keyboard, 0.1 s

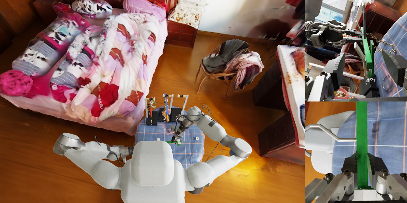R 136 1230 405, -45 79 -41, -5 44 90, 16. L -12 1209 365, 97 9 24, 2 90 -43, 53. Camera 1442, -1 84 54, 100 1 0

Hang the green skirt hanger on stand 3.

R> x16 L> d8 f1 w2
